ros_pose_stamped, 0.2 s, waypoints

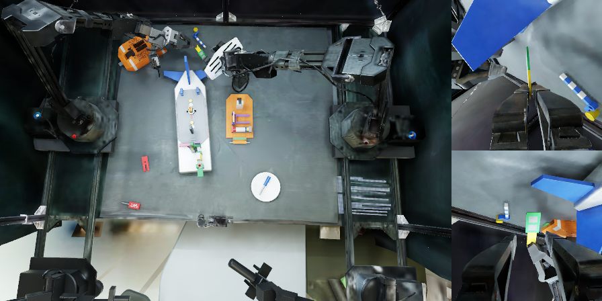R 246 55 82, 46 49 -74, -75 66 -3, 34. L 286 110 79, -6 -87 -50, 43 43 -80, 2. Camera -248 -16 963, 18 0 -98, 3 -100 0
right_pose: {position: {x: 0.2464, y: 0.0546, z: 0.0825}, orientation: {x: -0.390, y: 0.848, z: 0.134, w: 0.334}}
right_gripper: {position: 0.0336}
left_pose: {position: {x: 0.2863, y: 0.1097, z: 0.0788}, orientation: {x: 0.202, y: 0.841, z: -0.494, w: 0.086}}
left_gripper: {position: 0.0023}

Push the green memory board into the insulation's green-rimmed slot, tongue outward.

right_pose: {position: {x: 0.2408, y: 0.0528, z: 0.0833}, orientation: {x: -0.397, y: 0.846, z: 0.132, w: 0.332}}
right_gripper: {position: 0.0342}
left_pose: {position: {x: 0.2861, y: 0.1090, z: 0.0787}, orientation: {x: 0.205, y: 0.841, z: -0.494, w: 0.086}}
left_gripper: {position: 0.0000}
